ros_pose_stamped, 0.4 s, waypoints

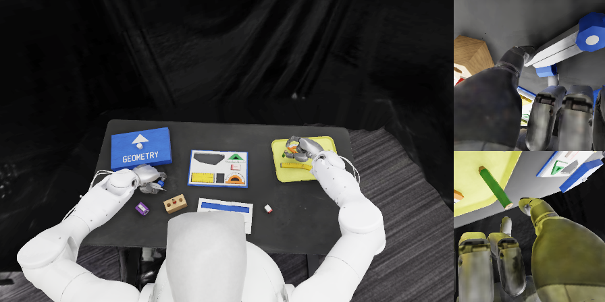R 592 -299 80, 19 65 -74, -96 29 1, 25, tips -44 -79 198, -42 -111 197, -22 -77 99, -3 -78 93, 16 -85 82. L 455 267 16, -5 -13 -99, 95 -31 -1, 36, tips -50 71 198, -51 117 198, -28 75 100, -8 77 94, 9 86 86. Camera 78 -28 1154, 43 -1 -90, -1 -100 0
right_pose: {position: {x: 0.5921, y: -0.2995, z: 0.0803}, orientation: {x: -0.554, y: 0.750, z: 0.218, w: 0.288}}
right_gripper: {position: 0.0255}
right_thumb: {thumb_x: -0.0444, thumb_y: -0.0793, thumb_z: 0.1977}
right_index: {index_x: -0.0424, index_y: -0.1107, index_z: 0.1969}
right_middle: {middle_x: -0.0223, middle_y: -0.0771, middle_z: 0.0987}
right_ring: {ring_x: -0.0027, ring_y: -0.0781, ring_z: 0.0930}
right_little: {little_x: 0.0159, little_y: -0.0850, little_z: 0.0825}
left_pose: {position: {x: 0.4554, y: 0.2670, z: 0.0162}, orientation: {x: 0.806, y: 0.588, z: -0.058, w: 0.038}}
left_gripper: {position: 0.0356}
left_thumb: {thumb_x: -0.0496, thumb_y: 0.0710, thumb_z: 0.1980}
left_index: {index_x: -0.0513, index_y: 0.1168, index_z: 0.1979}
left_middle: {middle_x: -0.0276, middle_y: 0.0749, middle_z: 0.0999}
left_ring: {ring_x: -0.0079, ring_y: 0.0769, ring_z: 0.0940}
left_little: {little_x: 0.0094, little_y: 0.0859, little_z: 0.0862}

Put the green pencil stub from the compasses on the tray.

right_pose: {position: {x: 0.5927, y: -0.2991, z: 0.0592}, orientation: {x: -0.554, y: 0.750, z: 0.218, w: 0.290}}
right_gripper: {position: 0.0283}
right_thumb: {thumb_x: -0.0443, thumb_y: -0.0794, thumb_z: 0.1976}
right_index: {index_x: -0.0423, index_y: -0.1105, index_z: 0.1969}
right_middle: {middle_x: -0.0223, middle_y: -0.0772, middle_z: 0.0986}
left_pose: {position: {x: 0.4556, y: 0.2671, z: 0.0163}, orientation: {x: 0.806, y: 0.588, z: -0.058, w: 0.038}}
left_gripper: {position: 0.0299}
left_thumb: {thumb_x: -0.0496, thumb_y: 0.0709, thumb_z: 0.1980}
left_index: {index_x: -0.0512, index_y: 0.1167, index_z: 0.1978}
left_ring: {ring_x: -0.0078, ring_y: 0.0768, ring_z: 0.0942}
left_little: {little_x: 0.0094, little_y: 0.0860, little_z: 0.0861}
